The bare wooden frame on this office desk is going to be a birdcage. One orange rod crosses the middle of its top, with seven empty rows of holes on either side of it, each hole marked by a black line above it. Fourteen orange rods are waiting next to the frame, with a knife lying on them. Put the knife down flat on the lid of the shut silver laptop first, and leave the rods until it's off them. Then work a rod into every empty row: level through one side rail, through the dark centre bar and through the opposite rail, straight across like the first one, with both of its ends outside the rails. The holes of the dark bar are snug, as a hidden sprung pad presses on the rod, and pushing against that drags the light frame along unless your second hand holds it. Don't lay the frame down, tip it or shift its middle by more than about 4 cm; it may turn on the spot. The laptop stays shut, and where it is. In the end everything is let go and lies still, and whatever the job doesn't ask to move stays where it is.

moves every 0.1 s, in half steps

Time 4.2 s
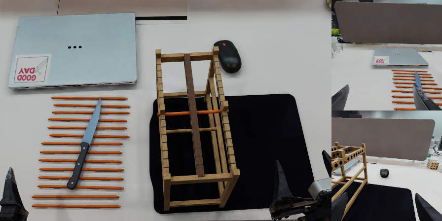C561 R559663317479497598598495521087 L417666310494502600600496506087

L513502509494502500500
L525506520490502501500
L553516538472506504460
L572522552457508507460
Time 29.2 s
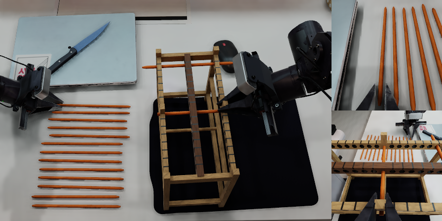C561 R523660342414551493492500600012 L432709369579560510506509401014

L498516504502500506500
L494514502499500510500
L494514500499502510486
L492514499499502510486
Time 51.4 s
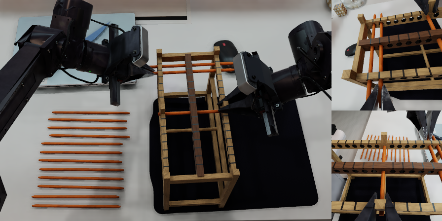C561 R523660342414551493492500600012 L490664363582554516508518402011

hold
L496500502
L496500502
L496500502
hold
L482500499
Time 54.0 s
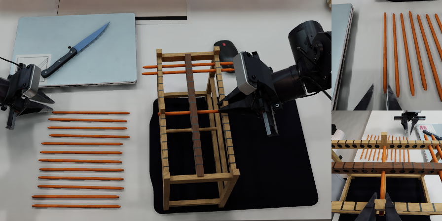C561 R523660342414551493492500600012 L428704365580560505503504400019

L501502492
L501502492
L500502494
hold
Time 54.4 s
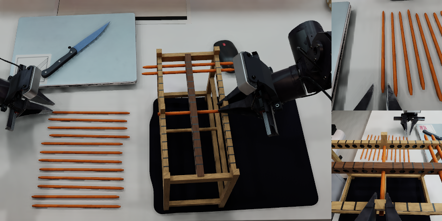C561 R523660342414551493492500600012 L428704364579561504503502400019

hold
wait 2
L506504500500500500495
L512512501500502500495
L516522503
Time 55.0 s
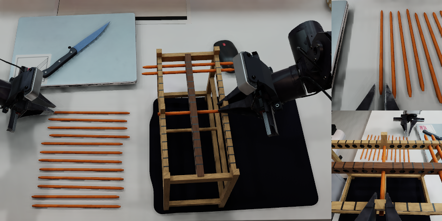C561 R523660342414551493492500600012 L429706364579561502502502400014

L520530506
L514530505
L506522506
L500516504
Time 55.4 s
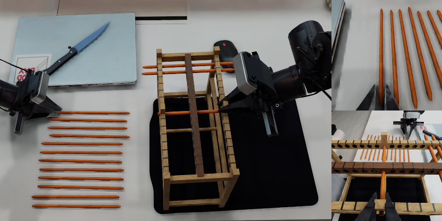C561 R523660342414551493492500600012 L431709364580560503502502400014

L498516502
L498516502500500502486
L496516500498500504486
L496516498
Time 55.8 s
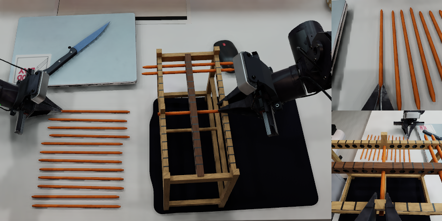C561 R523660342414551493492500600012 L431709365581559504502504400005

L496516496
L496514498
L496500498
L496484498
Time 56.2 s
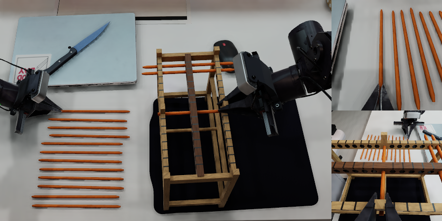C561 R523660342414551493492500600012 L431709365580560503502502400005

L497442492504500504496
L497402490508496501496
L501358486516494495496
L504340480521490492496
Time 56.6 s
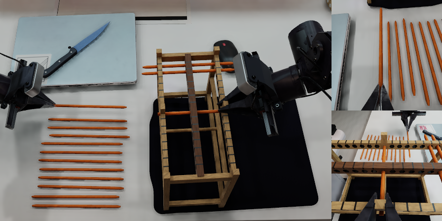C561 R523660342414551493492500600012 L430694362577564506502506400005

L508342471521490490496
L514346469521490488496
L528370472515494487496
L540392477511496487496
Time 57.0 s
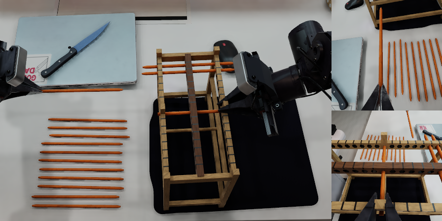C561 R523660342414551493492500600012 L431671356576563516507516402005

L553434488505498488496
L566458499505498488496
L570472505505498488496
L565472509507498489496
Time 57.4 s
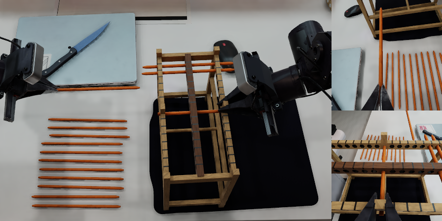C561 R523660342414551493492500600012 L441668355576563515507515401005

L549470510507498489496
L538472507507500490496
L524472504505500490496
L518472501505500490496
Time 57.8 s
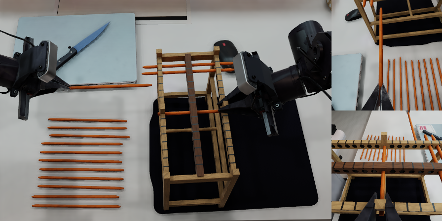C561 R523660342414551493492500600012 L446668356577562516508515402005

L514474501505500490496
L512474501507502490496
L510474501507502490496
L510474501507502490496
L510474501507502490496
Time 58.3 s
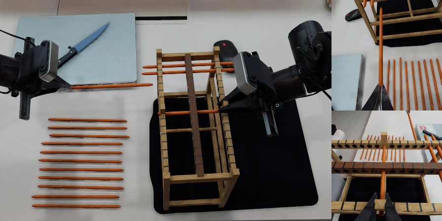C561 R523660342414551493492500600012 L447668356577562516509515402005

L510474501507502490496
L508476501505500492496
L504484500
L502492500
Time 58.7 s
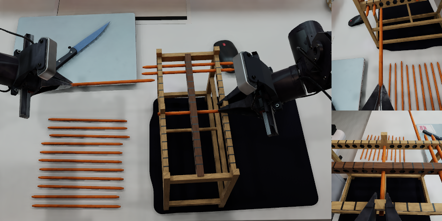C561 R523660342414551493492500600012 L448665356579559517509517402005

hold
hold
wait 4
L502500498
L504500496
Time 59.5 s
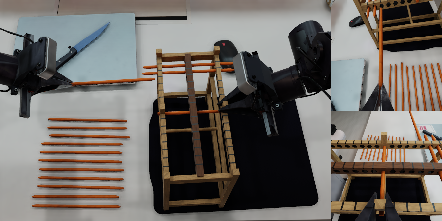C561 R523660342414551493492500600012 L448665356579559518509518402005

L506500496
L506502498
L506502500
L506502500
